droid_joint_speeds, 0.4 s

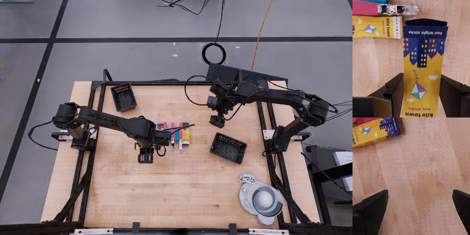R joints -28 89 60 -42 -11 -10, 127 -153 98, -1 37 -93, 96 -26 -11, 65. L joints -6 102 77 -66 -4 -7, -25 150 98, 7 2 -100, -100 -1 -7, 33. Camera -303 11 1034, 41 1 -91, 1 -100 -1

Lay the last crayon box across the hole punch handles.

[0.00, 0.00, 0.00, 0.00, 0.00, 0.00, 0.22, 0.44, 0.65, 1.05, -0.41, -0.22, 0.47, 0.68]
